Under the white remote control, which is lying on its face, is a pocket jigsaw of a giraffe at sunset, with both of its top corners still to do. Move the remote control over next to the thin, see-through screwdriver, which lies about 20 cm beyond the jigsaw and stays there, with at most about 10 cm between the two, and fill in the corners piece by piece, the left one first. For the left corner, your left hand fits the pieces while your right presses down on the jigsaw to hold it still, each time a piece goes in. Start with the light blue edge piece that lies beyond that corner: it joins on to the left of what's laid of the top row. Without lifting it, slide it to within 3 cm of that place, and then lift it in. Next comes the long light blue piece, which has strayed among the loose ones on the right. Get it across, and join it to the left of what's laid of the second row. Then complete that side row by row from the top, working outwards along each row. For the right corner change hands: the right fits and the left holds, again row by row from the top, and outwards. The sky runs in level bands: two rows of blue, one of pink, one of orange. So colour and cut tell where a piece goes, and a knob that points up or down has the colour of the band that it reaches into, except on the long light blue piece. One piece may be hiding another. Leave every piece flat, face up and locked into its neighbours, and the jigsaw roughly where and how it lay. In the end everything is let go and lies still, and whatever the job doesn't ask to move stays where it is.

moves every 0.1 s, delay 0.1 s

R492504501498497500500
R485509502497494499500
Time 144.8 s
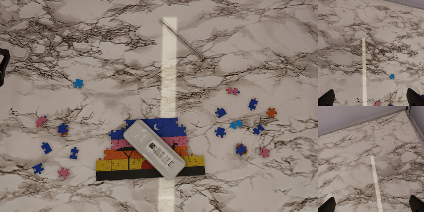C572 R594669346497561579596523487094 L429670335523570567596474494094

R471512504494489498500
R459512505492485497500
R466506505494487497500
R464496506496488497500
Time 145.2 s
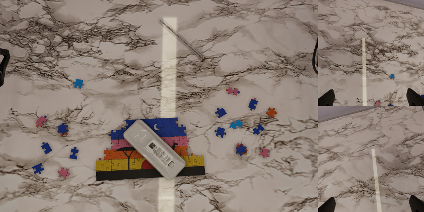C572 R585677345489569571598520495094 L429670335523570567596474494094

R462490505498489497500
R458491505498488497500
R456495502497488496500
R459497501496490496500
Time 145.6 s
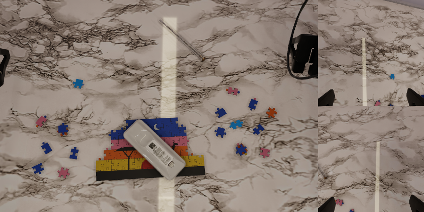C572 R573678345481573565598519507094 L429670335523570567596474494094

R460496500497490495500
R459495499497490495495
R459496497497490495495
R460496496497491495500
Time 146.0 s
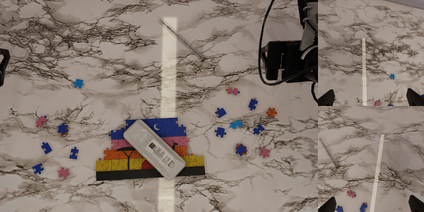C572 R559681342477579557597515519090 L429670335523570567596474494094

R460497493497491495500
R460497491497491495500
R460497491497491495500
R460497489497491495500
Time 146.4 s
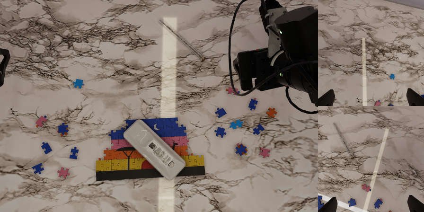C572 R546684338474583549595512530090 L429670335523570567596474494094

R460498488497492495500
R461498486497492495500
R461499484497492494500
R461499482497492494500
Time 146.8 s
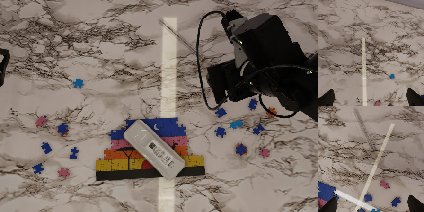C572 R534686332473587541591509541090 L429670335523570567596474494094

R462499481497492494500
R463499479497492494500
R464499477497492494500
R465500476497492493500
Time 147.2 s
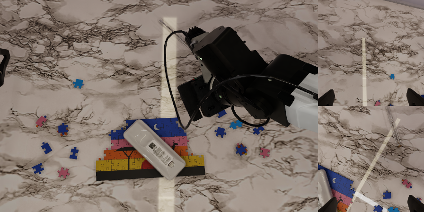C572 R522689325473590533586506551090 L429670335523570567596474494094

R465500473497492493495
R467501472498492493495
R468501471498492493500
R479499480499495494500
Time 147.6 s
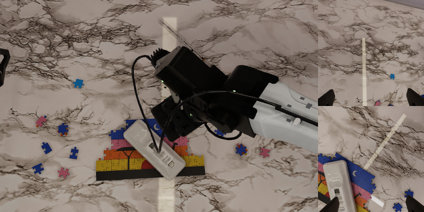C572 R511692315476594526579504561085 L429670335523570567596474494094

R481498481500495495500
R484498482500495496500
R482498481501494497500
R483498483501494498500
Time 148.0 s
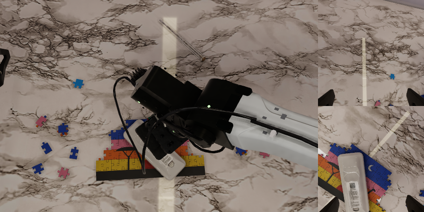C572 R506694308478595522574502567085 L429670335523570567596474494094

R485499488501495498500
R487500492502496499500
R487500494502497500500
R488499494502497500500
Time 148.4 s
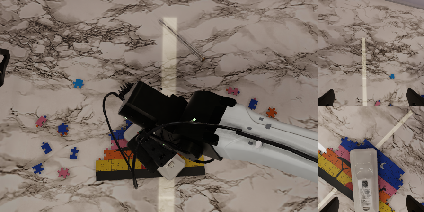C572 R503696304479596520571501570085 L429670335523570567596474494094

R488499496503497501500
R488498498503497501500
R488500500503498502500
R489502502503499502500
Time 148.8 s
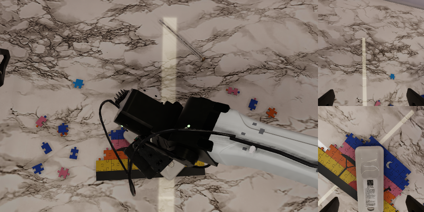C572 R502697302479596519570501571085 L429670335523570567596474494094

R490502503503499502500
R492501502503499501500
R493499501
R495499501
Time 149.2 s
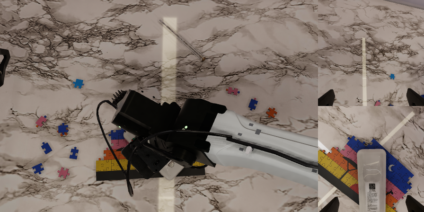C572 R501698302478596520570501571085 L429670335523570567596474494094

R495499501
R495499501
R495498501
R496498502
R497496503
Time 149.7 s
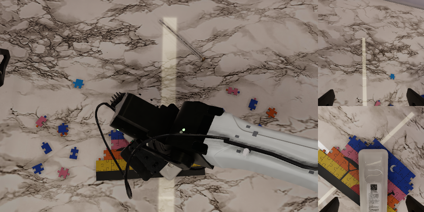C572 R500699302479596520569500572085 L429670335523570567596474494094

R497496503
R497496502
R497496502
R498497501
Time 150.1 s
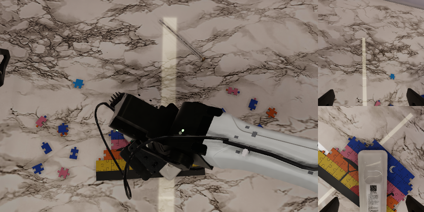C572 R500698302479595521569499572085 L429670335523570567596474494094

R499498501
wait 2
R502504499
R504508499499501501500
R506512498499501501495
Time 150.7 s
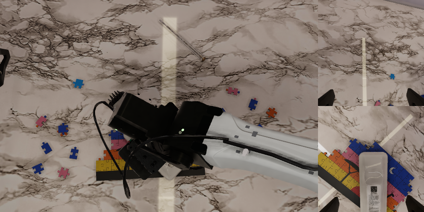C572 R499698303477595522569500572085 L429670335523570567596474494094

R510517497499502500495
R513522495498502498492
R511522496498502498495
R508521497
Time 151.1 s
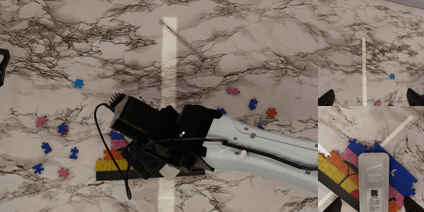C572 R499701302477595522569500572076 L429670335523570567596474494094

R508522497
R510525497498502498500
R511523496498502497500
R511521496498502497500
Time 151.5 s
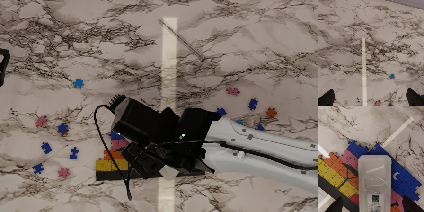C572 R499704303475594523569501572076 L429670335523570567596474494094

R510520496498502497500
R511521496498502497500
R512522496498502497500
R512522496497502497500
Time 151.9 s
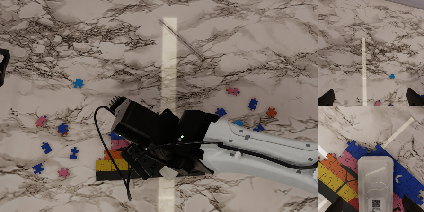C572 R499706303475594523569501572076 L429670335523570567596474494094

R512518496498502497500
R511515496498502497500
R512514495497502497500
R512514495497501496500
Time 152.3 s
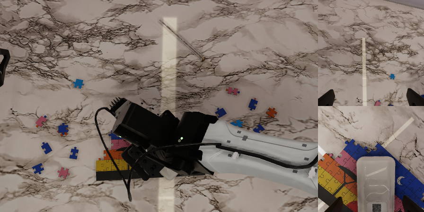C572 R498707303474594523569501572076 L429670335523570567596474494094

R513514495497502496500
R511512496498501497500
R508508497498501498500
R503503499
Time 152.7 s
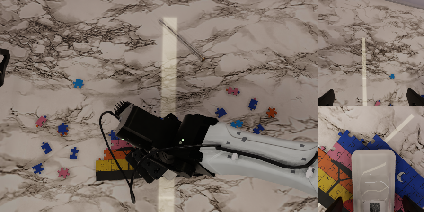C572 R502711302478595522569500572076 L429670335523570567596474494094

hold
hold
hold
hold
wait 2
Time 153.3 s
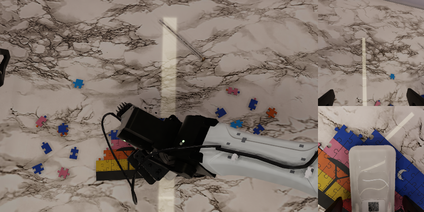C572 R502711301478595521570500572076 L429670335523570567596474494094

hold
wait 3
R499499501500500500495
R499499501500500500495
R499499501500500500490
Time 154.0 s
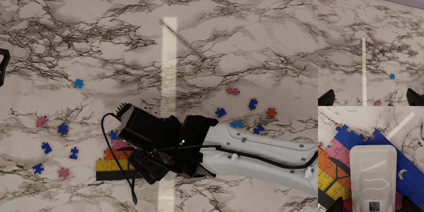C572 R502711301478595521570500572072 L429670335523570567596474494094

R499499500500500500490
R499499500500500500490
R499498501501500500490
R499498501501500500490
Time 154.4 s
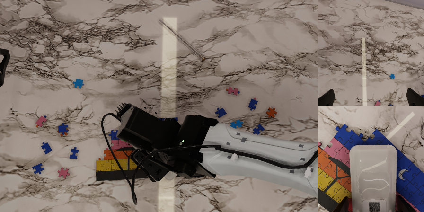C572 R502711301478595521570500572058 L429670335523570567596474494094

R499498501500500500490
R499498501500500500490
R499498501500500500490
R500499500500500500495
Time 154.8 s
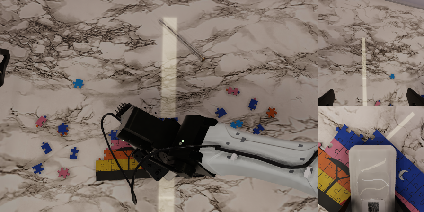C572 R501711301478595521570500572051 L429670335523570567596474494094

R500499500500500500495
R500499500500500500495
R500499500500500500505
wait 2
R500488500
R500477500
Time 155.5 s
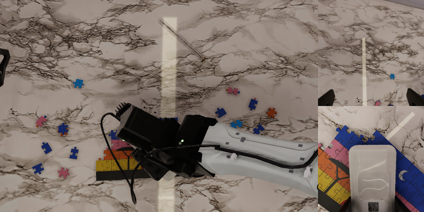C572 R501711301478595521570500572051 L429670335523570567596474494094

R500469500
R501464500
R499466508501499501500
R497468517501497502500
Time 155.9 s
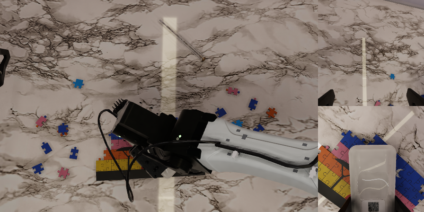C572 R501705302480596520570500572051 L429670335523570567596474494094

R493475531501495502500
R493485540501493501500
R495496539500492499500
R499506537499490497500
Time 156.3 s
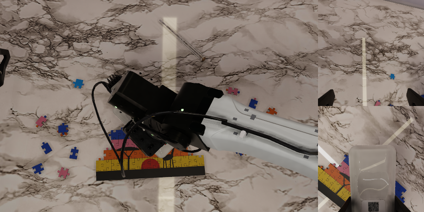C572 R496697314474594522569501573051 L429670335523570567596474494094

R502508536499489496500
R501504540499489497500
R501501531500491498500
R503501531500491499500
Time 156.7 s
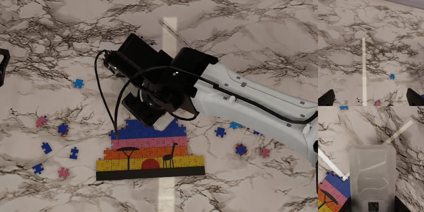C572 R496698327475595521564500577051 L429670335523570567596474494094

R505502530499490498500
R504502538499490499500
R504503534499492499500
R511509532499491498500
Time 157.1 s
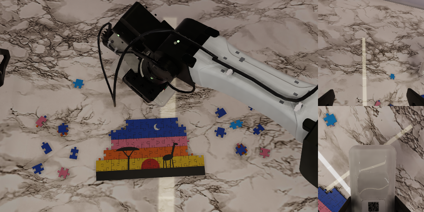C572 R496698339474594520560500580051 L429670335523570567596474494094

R514512528498490498500
R512513526499489499500
R513516524499490500500
R513517518499491500500
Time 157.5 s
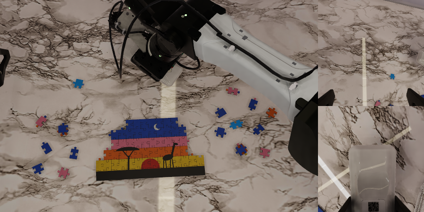C572 R501702348475595518556499583051 L429670335523570567596474494094

R509515513499492500500
R502515508500493501500
R497514505500494502500
R495512504501496502500
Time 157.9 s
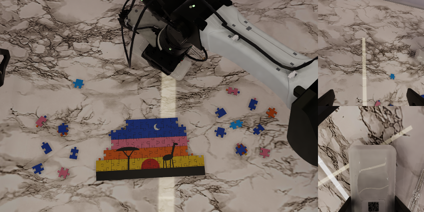C572 R504706350476596515552500586051 L429670335523570567596474494094

R495509503501497503500
R495510504501497502500
R496512503501497502500
R497514502
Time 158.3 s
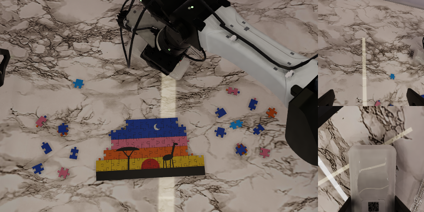C572 R503707351475595516551499586051 L429670335523570567596474494094

R497513502
R498513501
R499513500
R500513499
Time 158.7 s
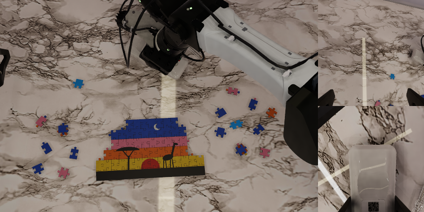C572 R502708352474595517551499586051 L429670335523570567596474494094

R501513498
R501513498
R502513497
R502512497
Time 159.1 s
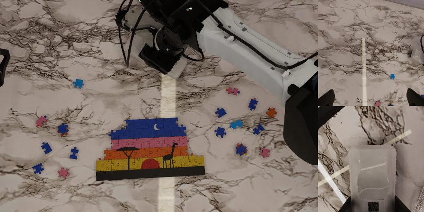C572 R502709352473595517550499586051 L429670335523570567596474494094

R502511497
R501506499
R500502501
hold
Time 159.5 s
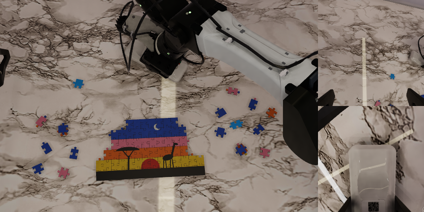C572 R502711351473595515549500587051 L429670335523570567596474494094

hold
hold
hold
hold
R500499499499500500515
